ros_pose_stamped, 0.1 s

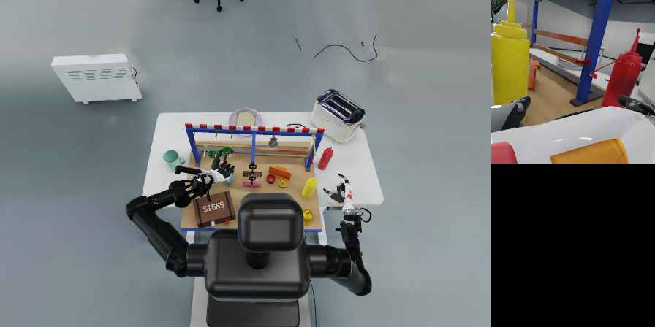R 440 -378 102, 69 73 4, 71 -68 18, 95, tips -47 91 189, -47 207 191, -51 123 149, -71 125 142, -93 128 136. L 496 148 249, 97 -6 23, 20 -32 -92, 46, tips -1 128 173, 3 197 184, 17 140 131, 32 150 122, 53 158 115. Camera -172 33 1299, 51 1 -86, 3 -100 0
right_pose: {position: {x: 0.4397, y: -0.3784, z: 0.1025}, orientation: {x: -0.608, y: -0.332, z: -0.686, w: 0.223}}
right_gripper: {position: 0.0950}
right_thumb: {thumb_x: -0.0471, thumb_y: 0.0912, thumb_z: 0.1888}
right_index: {index_x: -0.0472, index_y: 0.2071, index_z: 0.1915}
right_middle: {middle_x: -0.0511, middle_y: 0.1231, middle_z: 0.1486}
right_ring: {ring_x: -0.0714, ring_y: 0.1245, ring_z: 0.1419}
right_little: {little_x: -0.0927, little_y: 0.1281, little_z: 0.1358}
left_pose: {position: {x: 0.4957, y: 0.1480, z: 0.2495}, orientation: {x: -0.489, y: 0.380, z: -0.650, w: 0.440}}
left_gripper: {position: 0.0458}
left_thumb: {thumb_x: -0.0007, thumb_y: 0.1283, thumb_z: 0.1727}
left_index: {index_x: 0.0035, index_y: 0.1969, index_z: 0.1837}
left_middle: {middle_x: 0.0166, middle_y: 0.1401, middle_z: 0.1312}
left_ring: {ring_x: 0.0319, ring_y: 0.1495, ring_z: 0.1216}
left_little: {little_x: 0.0525, little_y: 0.1584, little_z: 0.1151}

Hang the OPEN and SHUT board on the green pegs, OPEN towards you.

left_pose: {position: {x: 0.5118, y: 0.1407, z: 0.2618}, orientation: {x: -0.439, y: 0.429, z: -0.634, w: 0.469}}
left_gripper: {position: 0.0000}
left_thumb: {thumb_x: -0.0007, thumb_y: 0.1282, thumb_z: 0.1727}
